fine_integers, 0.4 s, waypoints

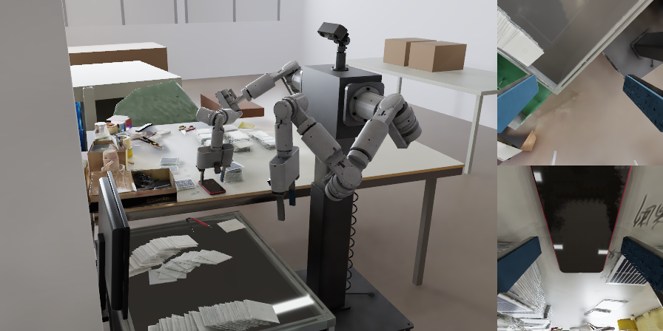R 443 -301 103, 4 -31 -95, 99 10 0, 89. L 404 423 275, -7 0 -100, -69 -73 5, 94. Camera 985 1678 921, -32 -88 -34, -94 34 0
44314,-30054,10290,19302,21434,-3085,8863,40390,42327,27542,28902,-11508,-1027,9400

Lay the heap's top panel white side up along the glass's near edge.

44546,-30427,12468,19288,21416,-3027,8860,40388,42339,27529,28904,-11495,-1041,9400
